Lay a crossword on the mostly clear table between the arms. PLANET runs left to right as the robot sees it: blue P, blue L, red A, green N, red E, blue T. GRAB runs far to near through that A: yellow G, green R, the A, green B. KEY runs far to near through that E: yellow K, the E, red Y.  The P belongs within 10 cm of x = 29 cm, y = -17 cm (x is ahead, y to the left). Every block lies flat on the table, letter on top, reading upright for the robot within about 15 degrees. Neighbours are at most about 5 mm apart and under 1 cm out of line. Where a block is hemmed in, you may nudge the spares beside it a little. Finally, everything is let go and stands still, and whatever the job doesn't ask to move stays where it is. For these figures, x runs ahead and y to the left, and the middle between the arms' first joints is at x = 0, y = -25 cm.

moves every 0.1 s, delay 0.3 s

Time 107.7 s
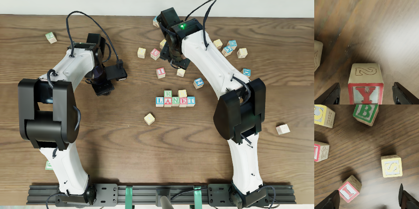C571 R517677354501596529587513453058 L449695329499600502542502409053

R514513535505513507500
R514513528503511505500
R512514523503510505500
R510515520503509505500
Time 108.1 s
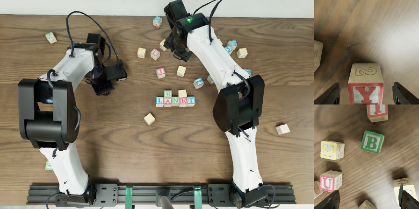C571 R520678364499594534579522443058 L449695329499600502542502409053

R510516517502509504500
R512520512500508503500
R513523511499507502500
R513523510499507502500
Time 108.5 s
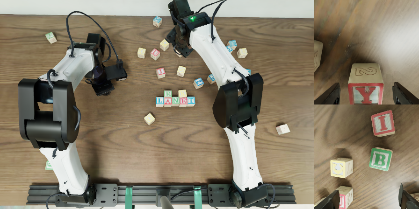C571 R520678370496592540573530438058 L449695329499600502542502409053

R514526508498507502500
R514528507498507502500
R514526504497505500500
R513524502496504499500
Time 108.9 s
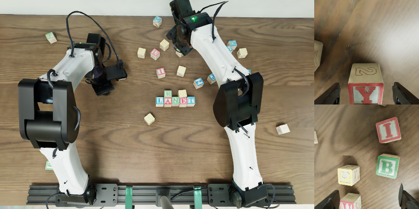C571 R521679373494590543568535436058 L449695329499600502542502409053

R512521502496503499500
R512521502496502499500
R512520502496502499500
R512518503497502499500
